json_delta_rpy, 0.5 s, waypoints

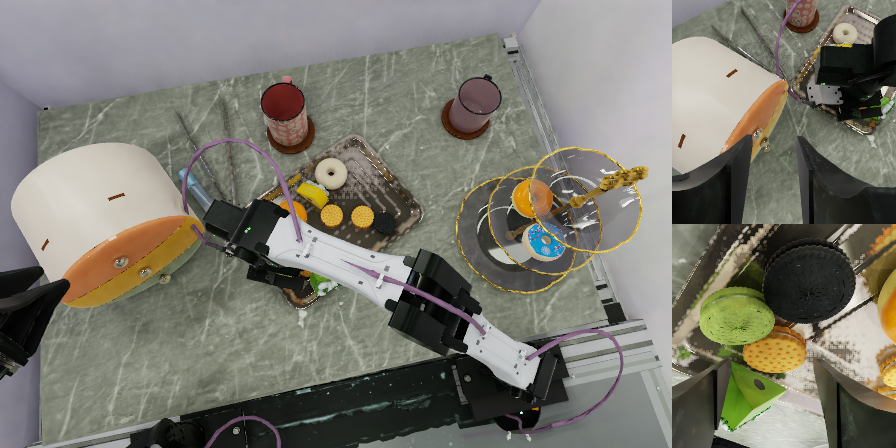R 272 43 28, -1 -2 -100, 92 -40 0, 64. L 251 294 375, 76 -49 -42, -54 -84 0, 34. Camera 148 3 761, 25 -5 -97, -20 -98 0

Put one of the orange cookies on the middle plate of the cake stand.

{"right": {"position": {"x": 1.9, "y": 2.5, "z": -9.9}, "rotation": {"roll": 0.7, "pitch": -0.7, "yaw": 1.5}, "grip": 0.72}, "left": {"position": {"x": 0.2, "y": 0.1, "z": -0.2}, "rotation": {"roll": 0.1, "pitch": 0.0, "yaw": 0.0}, "grip": 0.40}}
